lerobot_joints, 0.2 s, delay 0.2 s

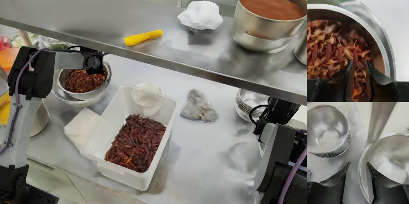R joints -4 121 71 21 15 10, 552 -380 186, 83 -32 -45, -38 -93 -5, 26. L joints 5 143 103 -6 -14 -15, 598 384 101, 66 30 -69, 43 -90 2, 21. Camera -61 -153 872, 58 23 -78, 37 -93 0
{"right_j1.pos": -4.4, "right_j2.pos": 120.6, "right_j3.pos": 71.4, "right_j4.pos": 21.4, "right_j5.pos": 14.6, "right_j6.pos": 10.4, "right_grip.pos": 30, "left_j1.pos": 4.9, "left_j2.pos": 142.9, "left_j3.pos": 103.1, "left_j4.pos": -5.6, "left_j5.pos": -14.2, "left_j6.pos": -15.4, "left_grip.pos": 24}

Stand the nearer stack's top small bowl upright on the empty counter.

{"right_j1.pos": -4.4, "right_j2.pos": 120.6, "right_j3.pos": 71.4, "right_j4.pos": 21.4, "right_j5.pos": 14.6, "right_j6.pos": 10.4, "right_grip.pos": 30, "left_j1.pos": 4.9, "left_j2.pos": 143.4, "left_j3.pos": 104.2, "left_j4.pos": -6.6, "left_j5.pos": -18.6, "left_j6.pos": -19.1, "left_grip.pos": 25}
